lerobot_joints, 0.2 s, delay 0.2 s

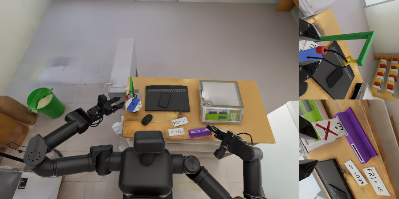R joints 78 -45 -99 -129 44 -62 19, 277 -426 173, 67 23 -71, 14 89 43, 41. L joints -34 119 -34 -144 101 5 -4, 419 204 238, 68 -57 -47, -64 -77 0, 41. Camera -115 -23 1255, 48 2 -88, 4 -100 0
{"right_j1.pos": 77.9, "right_j2.pos": -45.3, "right_j3.pos": -99.3, "right_j4.pos": -128.8, "right_j5.pos": 44.1, "right_j6.pos": -62.2, "right_j7.pos": 19.2, "right_grip.pos": 40, "left_j1.pos": -33.9, "left_j2.pos": 119.0, "left_j3.pos": -34.4, "left_j4.pos": -144.2, "left_j5.pos": 101.5, "left_j6.pos": 5.5, "left_j7.pos": -3.6, "left_grip.pos": 40}

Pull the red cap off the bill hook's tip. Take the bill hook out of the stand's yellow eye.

{"right_j1.pos": 94.8, "right_j2.pos": -43.3, "right_j3.pos": -99.6, "right_j4.pos": -125.2, "right_j5.pos": 4.8, "right_j6.pos": -45.8, "right_j7.pos": 33.8, "right_grip.pos": 39, "left_j1.pos": -33.9, "left_j2.pos": 119.0, "left_j3.pos": -34.4, "left_j4.pos": -144.2, "left_j5.pos": 101.5, "left_j6.pos": 5.5, "left_j7.pos": -3.6, "left_grip.pos": 39}
